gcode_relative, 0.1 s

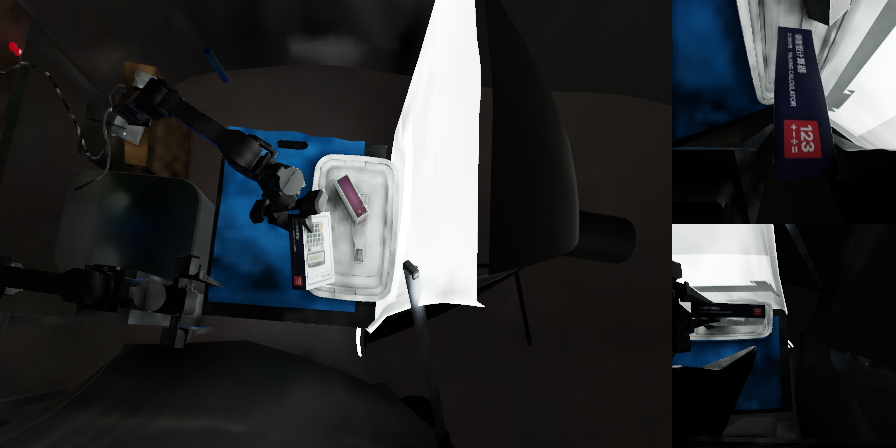R 346 -259 278, 77 -3 -64, -3 -100 0, 86. L 502 -58 179, 46 -54 -70, 87 11 49, 35. Camera 609 -286 1408, -2 20 -98, 99 11 0

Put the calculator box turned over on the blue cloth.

T2 G91 G1 X-11.1 Y-3.2 Z1.2 A4.5 B-3.2 C-4.6 S0.0
